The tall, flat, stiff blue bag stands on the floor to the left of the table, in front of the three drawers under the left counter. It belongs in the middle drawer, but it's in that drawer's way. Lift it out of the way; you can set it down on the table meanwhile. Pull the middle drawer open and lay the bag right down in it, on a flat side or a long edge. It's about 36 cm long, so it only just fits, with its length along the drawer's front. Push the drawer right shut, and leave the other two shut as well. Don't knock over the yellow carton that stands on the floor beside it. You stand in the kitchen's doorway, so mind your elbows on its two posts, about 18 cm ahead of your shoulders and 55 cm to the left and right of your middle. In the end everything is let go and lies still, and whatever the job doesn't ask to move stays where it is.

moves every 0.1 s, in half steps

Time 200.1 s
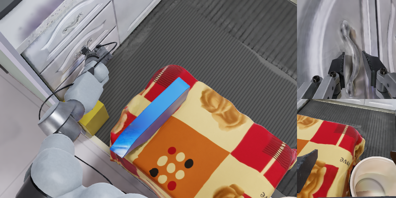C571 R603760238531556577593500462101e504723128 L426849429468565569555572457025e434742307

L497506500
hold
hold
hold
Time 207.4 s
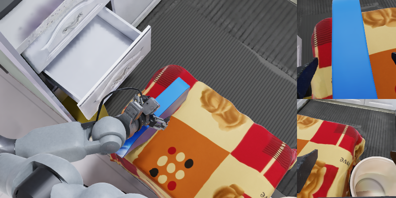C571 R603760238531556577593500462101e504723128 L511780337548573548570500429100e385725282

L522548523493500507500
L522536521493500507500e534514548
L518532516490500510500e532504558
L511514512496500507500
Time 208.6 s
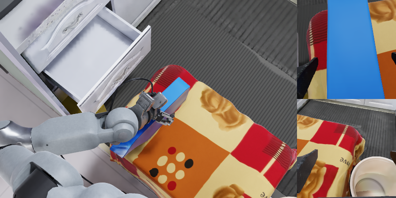C571 R603760238531556577593500462101e504723128 L515787341543579544571501429100e392729290

L501500499500502500460
L501500499500502500460
L499500501500500500460
L499500501500500500460
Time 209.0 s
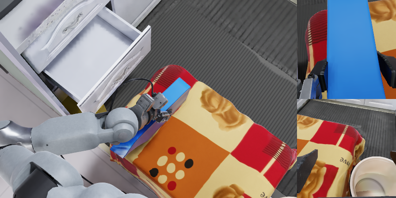C571 R603760238531556577593500462101e504723128 L515787341544579543570500429059e392729290

L499500501500500500460
L499500501500500500460
L499500501500500500460
L499500501500500500460
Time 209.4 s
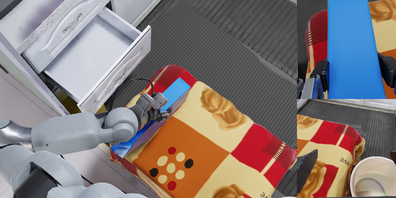C571 R603760238531556577593500462101e504723128 L515787341544579543570500429056e391728291

L496488504500500497490
L494476508502500496490
L492458521510508485490e452414542
L496440531516516474490e433370552
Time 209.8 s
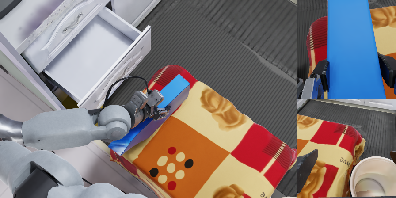C571 R603760238531556577593500462101e504723128 L515784342549575543569496428056e387721294

L490448536523524478490
L498460530523526478490
L495480521514514489490
L495494510
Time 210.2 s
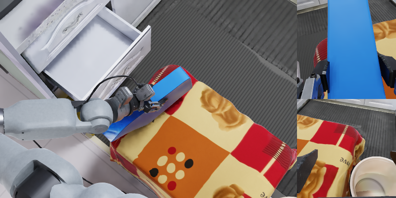C571 R603760238531556577593500462101e504723128 L513777348565562544557499418056e378701299

L504492502
L507488502
L507488502
L507488502
L506490503
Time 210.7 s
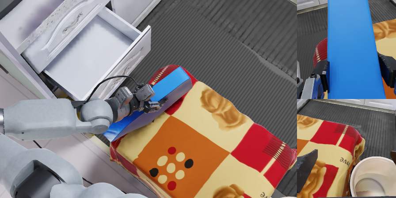C571 R603760238531556577593500462101e504723128 L513777348565562544557499418056e378701299

L504492502
L503496500
hold
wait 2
L491506531504498504490e503504500
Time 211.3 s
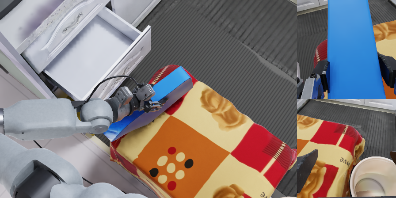C571 R603760238531556577593500462101e504723128 L513776348565561544557499418056e378701299

L460520612515496519490e511514506
L408530709524486538490e521526513
L355520776527472549490e529532522
L402502679515480527490e519520515
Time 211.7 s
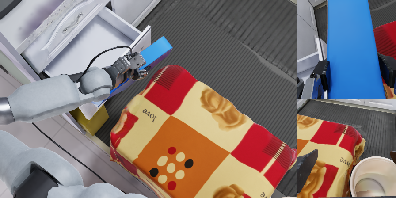C571 R603760238531556577593500462101e504723128 L494780387544568559561526425056e382706302

L393490661508476523490e521518516
L368500654500472530490e526522519
L369486644505470526490e521516516
L446484565503486506490e510506507
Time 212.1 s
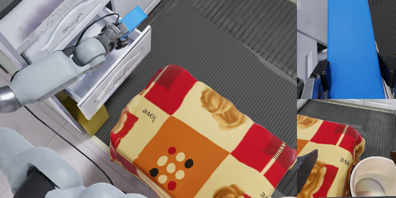C571 R603760238531556577593500462101e504723128 L474779412523572566566538436056e386708305

L490502510
L494508497
L493504501
L491502503
L494502503
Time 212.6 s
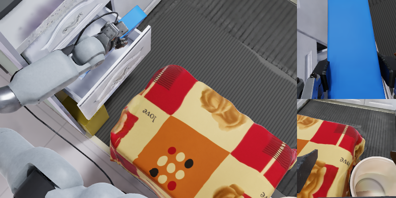C571 R603760238531556577593500462101e504723128 L473779412523572565567537435056e386709305

L494502503
L496502501
hold
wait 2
L501498501e501502501
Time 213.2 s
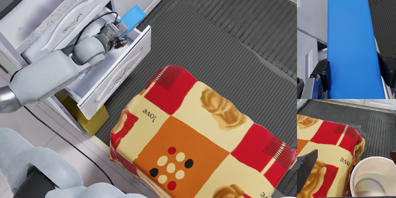C571 R603760238531556577593500462101e504723128 L473779413522572565567537436056e386709305

L513492505501502499490e504508499
L527482508506506495490e510520496
L541472511507508493490e514530492
L546462514510508490490e519538491
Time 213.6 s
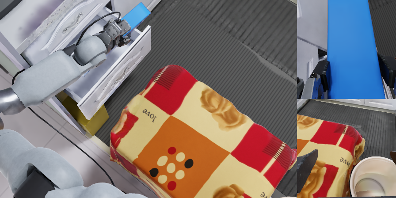C571 R603760238531556577593500462101e504723128 L478776415527569567565539435056e388714304

L553452519512510489490e523544489
L555444520513510488490e529548487
L553440522513510488490e534554484
L549438523514510489490e542558483
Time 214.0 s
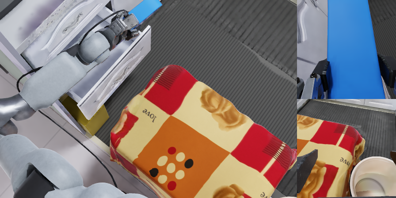C571 R603760238531556577593500462101e504723128 L488766418536561571562541433056e395724301

L540436523516508491490e546560482
L529442522514506492490e552560479
L522448521513504493490e556558478
L512454519510502493490e562558475
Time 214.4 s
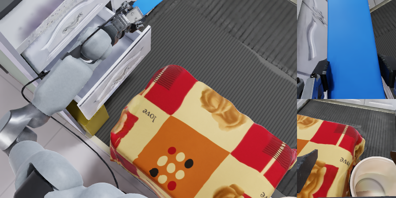C571 R603760238531556577593500462101e504723128 L493757422541553574561545435056e404735297

L499466517507500496490e566556474
L488478514504496499490e569552474
L480492508503494500490e572548471
L476506503499494501490e573542470
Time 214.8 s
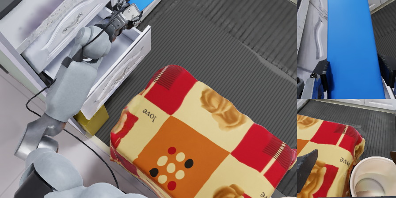C571 R603760238531556577593500462101e504723128 L488755425537552577561549438056e420747290

L472518496494494503490e573536473
L469524493491492503490e573532473
L468536486489490502490e572528474
L472544479486492502490e569522474
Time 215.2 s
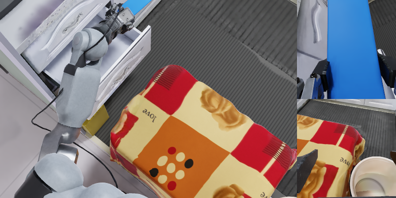C571 R603760238531556577593500462101e504723128 L480764423530559575563547438056e434753285

L474548472484492501490e563518474
L475546471484492501490e557514476
L483544470484494501490e550510480
L488536473487496501490e544506483
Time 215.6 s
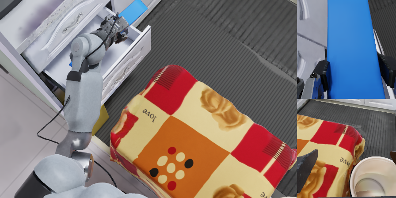C571 R603760238531556577593500462101e504723128 L474775416523569569566541436056e445756280

L492530474489496500490e536504486
L498522480492498500490e524504488
L505510487e516502493
L510500496e507500496
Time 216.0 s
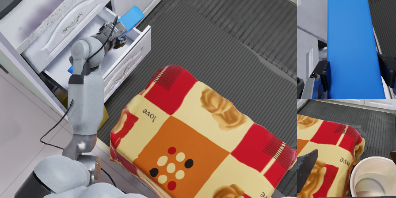C571 R603760238531556577593500462101e504723128 L472780413521573565567538436056e450756278

L510494499
L508492500
L508494500
L508494500
L508492500
L507494499
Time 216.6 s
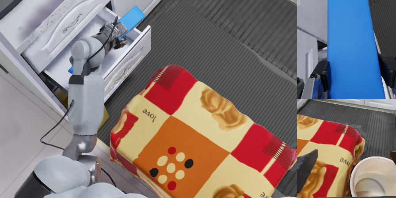C571 R603760238531556577593500462101e504723128 L472780413522573565566538436056e450756278

L506494500
hold
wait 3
L484510515493492493490
L468518527488486487490
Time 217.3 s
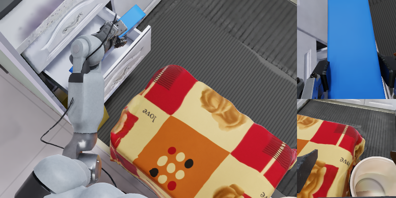C571 R603760238531556577593500462101e504723128 L472780414523573564569534436056e451756281

L454536535481484482490
L454550535477488478490e518480563
L459570530475492477490e516478561
L467584526475494474490
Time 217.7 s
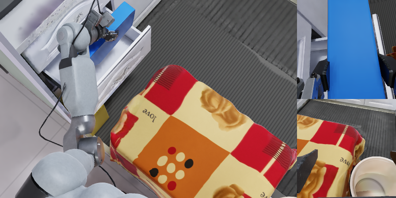C571 R603760238531556577593500462101e504723128 L463790421530578554577513438056e452752292

L475608518481498480490
L478626512486498485490
L489630505489498491490
L491624503492498494490
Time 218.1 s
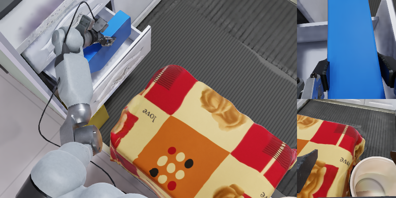C571 R603760238531556577593500462101e504723128 L459813425536579550579503438056e450749299

L499608499494498497490
L502600493
L507582490
L506568492
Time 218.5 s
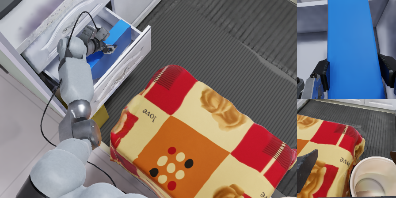C571 R603760238531556577593500462101e504723128 L459830425536580549579502439056e449747302

L502548496499502496490
L499536493
L497520494
L503510494
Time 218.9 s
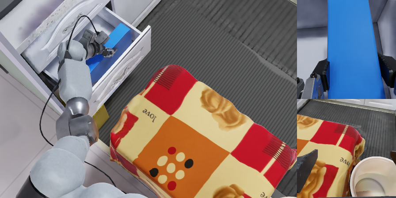C571 R603760238531556577593500462101e504723128 L458836425537579548578501438056e448745305

L503504497
L503502497
L503502497
L503502497
L501502499
L501502499
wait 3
L500502497500500500540
L499500499500500500540
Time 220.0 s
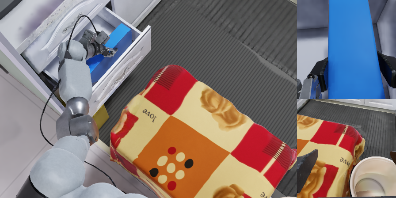C571 R603760238531556577593500462101e504723128 L459836425538579548579500438060e448745305

L499500499500500500540
L499504493499500499521
L510476507491500505507
L518446522483500514500
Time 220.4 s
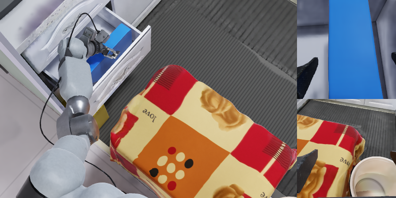C571 R603760238531556577593500462101e504723128 L459833425535582544579499439100e448744306

L524420532490502512500
L516418523495502510500
L521440494497512511500
L540450476501522513500
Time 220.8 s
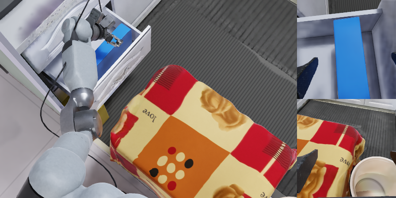C571 R603760238531556577593500462101e504723128 L463819429532586540577501436100e451742309

L555470454504528519500
L563484438505532523500e523532448
L572498427505536526500e522532441
L576504426506538524500
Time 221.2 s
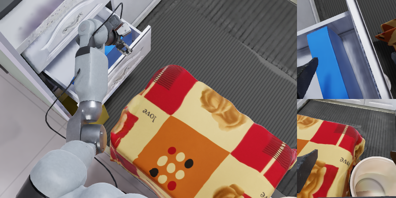C571 R603760238531556577593500462101e504723128 L477814416526590536557516419100e454748299

L569520424505536526500
L563532424506536527500
L549548432505532526500
L534562440502528526500
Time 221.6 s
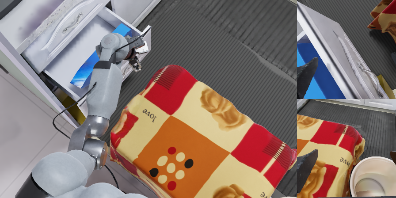C571 R603760238531556577593500462101e504723128 L487820404517592535532528409100e454753289

L510570461503522524500e475508479
L497574473505518523500e472506488
L469556493506510524500
L463532510509506522500
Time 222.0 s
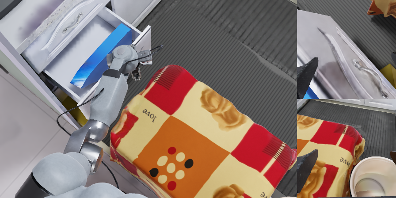C571 R603760238531556577593500462101e504723128 L486830401508592537518535408100e451754287

L447514534512500519500
L428512549514496517500
L405508565514492515500
L396506570511488512500
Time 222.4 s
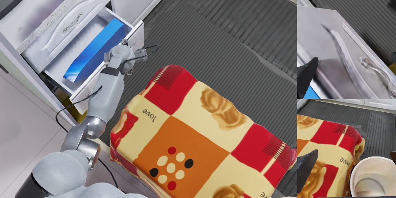C571 R603760238531556577593500462101e504723128 L474832412498589546515546413100e448752291

L396506573510486507500
L400506572510486505500e477476549
L406506569507486502500
L410506565506488500500
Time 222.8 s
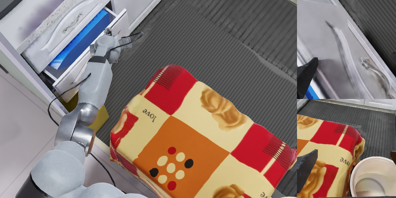C571 R603760238531556577593500462101e504723128 L457833427493585552522552417100e445747301

L420504558504486496500
L428504551503486497500
L444506539503488497500
L458506528502490496500
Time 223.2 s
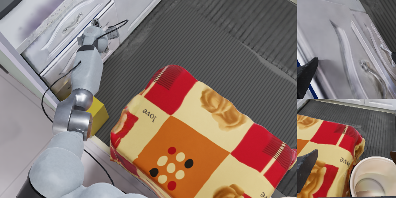C571 R603760238531556577593500462101e504723128 L444832438491584554530554421100e444741310

L474508513500492494500
L483506508499494496500
L490506501
L492504500
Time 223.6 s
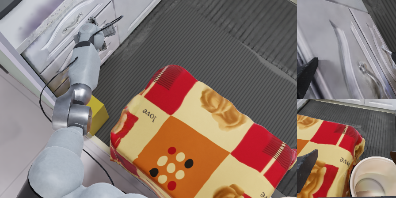C571 R603760238531556577593500462101e504723128 L443833440492584553534553422100e444739313

L493504498
L493502498
L492502497
L492502497
L493502498
L494502500
L494502500
L496502498
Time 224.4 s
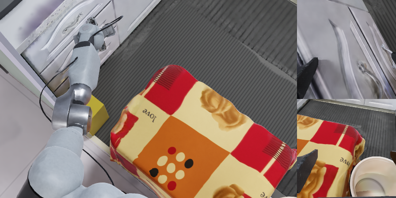C571 R603760238531556577593500462101e504723128 L442833439491584553534553422100e444739313

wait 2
L496500501
L493500504
L493500504
L493498504
L493496504
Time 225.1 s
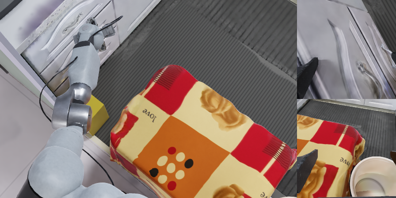C571 R603760238531556577593500462101e504723128 L442834439492584553534552422100e444738314

L493496504
L494496505
L494496505
L493496504
L493496504
L493496504
L493496504
L493496504
L493496504
L494496505
L513484496
L532470487
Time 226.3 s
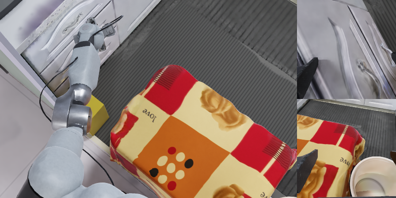C571 R603760238531556577593500462101e504723128 L442832439490584553535553422100e444740312

L557454479501504499500
L574448471502506496500
L576440470503506497500
L575438468503506497500
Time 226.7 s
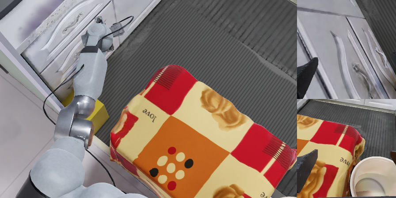C571 R603760238531556577593500462101e504723128 L453821433492584553534553422100e445746304

L570444473502506496500
L559452475500506497500
L536474486
L521494494e516506491
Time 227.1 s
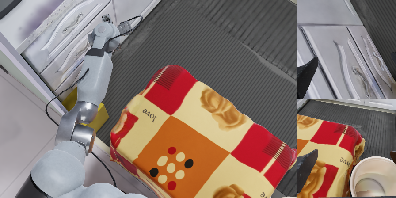C571 R603760238531556577593500462101e504723128 L460813430493584554533553422100e446748300

L513506493e516504493
L517506495
L514502498
L513502496
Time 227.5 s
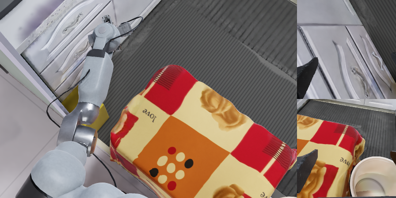C571 R603760238531556577593500462101e504723128 L461813429494584554533553422100e447748299

L510502496
L507502499
hold
hold
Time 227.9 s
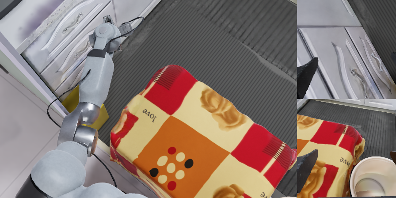C571 R603760238531556577593500462101e504723128 L462813429494584554533552421100e447748299

hold
hold
hold
hold
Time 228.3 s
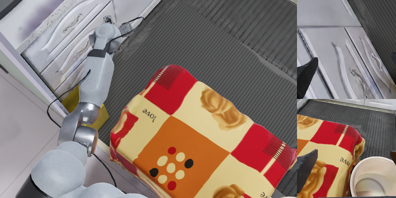C571 R603760238531556577593500462101e504723128 L462813429495584554533552421100e448748299

hold
hold
hold
hold
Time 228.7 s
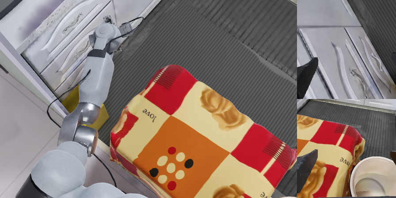C571 R603760238531556577593500462101e504723128 L462813429495584554533552421100e448748299

hold
hold
hold
hold
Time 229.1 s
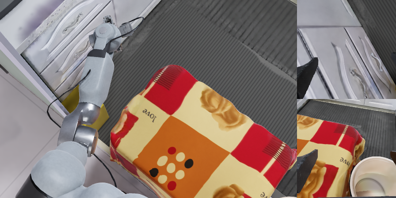C571 R603760238531556577593500462101e504723128 L462813429495584554533552421100e448748299

done
